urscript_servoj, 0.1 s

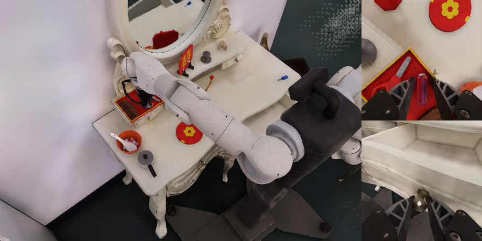R joints -87 -23 -29 -107 16 -41 -72, 38 -218 54, 75 27 -61, 34 -94 0, 22. L joints -13 -76 67 -37 -52 -38 -66, 563 235 246, -6 -7 -100, -75 66 0, 28. Camera -124 614 1357, 41 -33 -85, -63 -77 0
servoj([-1.5237, -0.3949, -0.4992, -1.8751, 0.2839, -0.7076, -1.2628]) # right
rq_move(187) # right
servoj([-0.2244, -1.3346, 1.1753, -0.6384, -0.9072, -0.6680, -1.1568]) # left
rq_move(169) # left

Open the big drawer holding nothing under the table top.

servoj([-1.5322, -0.3966, -0.5009, -1.8732, 0.2789, -0.7099, -1.2694]) # right
rq_move(255) # right
rq_move(167) # left
